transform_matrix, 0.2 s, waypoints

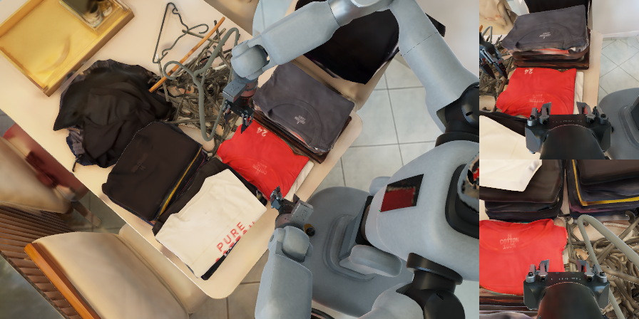R 532 -151 78, 3 35 -94, 96 -28 -7, 56. L 308 3 125, 13 -61 -78, -97 7 -22, 54. Camera 371 269 1335, 8 -25 -97, -94 -34 1
right matrix: 0.284 0.958 0.032 0.532 0.896 -0.277 0.348 -0.151 0.342 -0.070 -0.937 0.078; gripper: 0.056
left matrix: -0.188 -0.974 0.130 0.308 -0.792 0.072 -0.607 0.003 0.581 -0.217 -0.784 0.125; gripper: 0.054

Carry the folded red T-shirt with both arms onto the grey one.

right matrix: 0.283 0.958 0.033 0.532 0.896 -0.277 0.348 -0.151 0.343 -0.069 -0.937 0.078; gripper: 0.055
left matrix: -0.207 -0.971 0.117 0.307 -0.787 0.094 -0.610 -0.007 0.581 -0.219 -0.784 0.110
